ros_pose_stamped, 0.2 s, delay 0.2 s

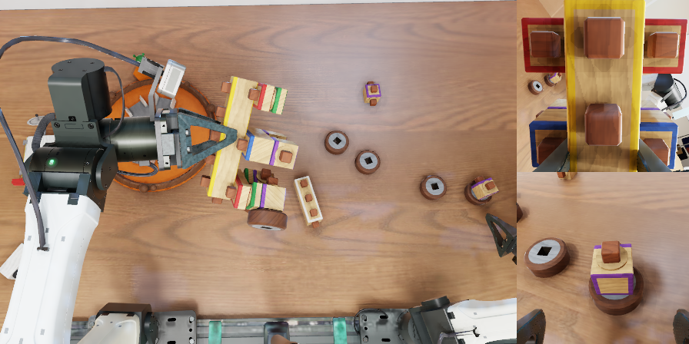R 212 -453 63, 82 40 -40, 39 -91 -12, 75. L 255 74 365, 11 -99 -13, -54 -17 83, 31. Camera 23 33 887, 32 0 -95, -1 -100 0
right_pose: {position: {x: 0.2122, y: -0.4526, z: 0.0627}, orientation: {x: -0.826, y: -0.134, z: -0.524, w: 0.158}}
right_gripper: {position: 0.0752}
left_pose: {position: {x: 0.2548, y: 0.0735, z: 0.3646}, orientation: {x: 0.730, y: -0.179, z: 0.224, w: 0.620}}
left_gripper: {position: 0.0312}

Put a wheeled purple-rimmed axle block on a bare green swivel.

right_pose: {position: {x: 0.2107, y: -0.4490, z: 0.0505}, orientation: {x: -0.785, y: -0.135, z: -0.595, w: 0.110}}
right_gripper: {position: 0.0757}
left_pose: {position: {x: 0.2546, y: 0.0734, z: 0.3647}, orientation: {x: 0.730, y: -0.180, z: 0.225, w: 0.620}}
left_gripper: {position: 0.0000}
